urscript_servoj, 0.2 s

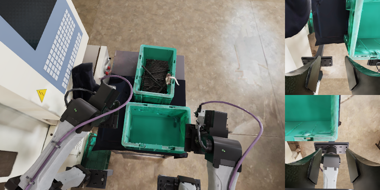R joints -5 65 78 -86 -1 -4, 170 -243 225, 28 0 -96, -1 -100 0, 54. L joints -28 83 94 -84 -8 -26, 231 117 240, 32 0 -95, -3 -100 0, 54. Camera 78 -36 906, 40 2 -92, 9 -100 1
servoj([-0.0805, 1.1361, 1.3627, -1.5075, -0.0186, -0.0668]) # right
rq_move(97) # right
servoj([-0.4910, 1.4528, 1.6436, -1.4720, -0.1460, -0.4457]) # left
rq_move(96) # left

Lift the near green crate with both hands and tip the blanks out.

servoj([-0.0772, 1.1304, 1.3525, -1.5151, -0.0097, -0.0570]) # right
rq_move(95) # right
